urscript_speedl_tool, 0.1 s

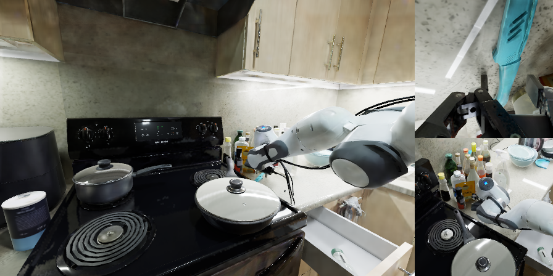R 331 397 922, 21 85 48, -81 -12 57, 49. Camera 365, 0 20 98, 100 -2 0

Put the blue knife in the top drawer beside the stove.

speedl(in_tool([-0.022, 0.007, -0.026, -0.05, -0.07, 0.02]), a=5)
rq_move(115)
